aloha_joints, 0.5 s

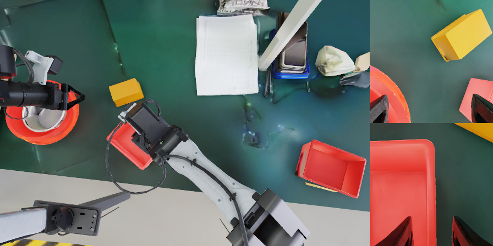R joints 53 118 84 -26 -5 -2, 289 101 61, 23 45 -86, 84 -54 -6, 37. L joints 12 93 72 -53 25 12, 353 310 140, 32 -36 -87, -13 -93 34, 73. Camera 176 -39 750, 21 2 -98, 11 -99 0
[0.205, 1.624, 1.255, -0.927, 0.438, 0.214, 0.75, 0.924, 2.068, 1.470, -0.450, -0.092, -0.031, 0.37]

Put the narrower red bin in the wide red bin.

[0.169, 1.696, 1.239, -0.833, 0.596, 0.662, 0.89, 0.924, 2.068, 1.470, -0.450, -0.092, -0.031, 0.38]
